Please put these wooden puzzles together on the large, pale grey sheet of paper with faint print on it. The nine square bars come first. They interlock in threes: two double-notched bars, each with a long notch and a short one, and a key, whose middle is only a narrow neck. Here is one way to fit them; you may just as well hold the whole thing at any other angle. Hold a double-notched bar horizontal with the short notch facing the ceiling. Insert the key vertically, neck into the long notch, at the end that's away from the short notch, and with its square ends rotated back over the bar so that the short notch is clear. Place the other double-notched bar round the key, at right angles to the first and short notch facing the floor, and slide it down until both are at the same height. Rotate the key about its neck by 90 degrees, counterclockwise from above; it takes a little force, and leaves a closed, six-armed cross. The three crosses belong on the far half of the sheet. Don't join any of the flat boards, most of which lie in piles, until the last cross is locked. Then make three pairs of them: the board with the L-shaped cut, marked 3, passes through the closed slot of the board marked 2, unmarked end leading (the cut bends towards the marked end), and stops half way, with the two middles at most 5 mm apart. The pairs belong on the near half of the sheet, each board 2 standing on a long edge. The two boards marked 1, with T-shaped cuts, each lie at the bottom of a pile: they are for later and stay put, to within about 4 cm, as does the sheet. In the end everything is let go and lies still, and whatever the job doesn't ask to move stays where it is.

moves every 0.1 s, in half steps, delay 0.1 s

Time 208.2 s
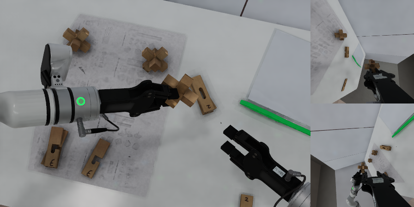C573 R530681289432529568506594466045e601616199 L506678307589541519537410523019e403657249

R506520479495492483500 L456550536501500520490
R507522481495492483500 L454552538499498520490
R506522479495492483500 L454550538501500520490
R506520479495492485500 L454550538501500520490
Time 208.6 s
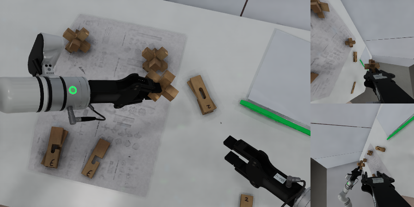C573 R531685285433539563519591463045e602611201 L498688314583553519549416522019e401653254

R506520479495492485500 L454550540499498520490
R507522481493492483500 L452550541501498520490
R507522481493492483500 L452550539501500520490
R507520481495492483500e502486500 L452552539501500520490
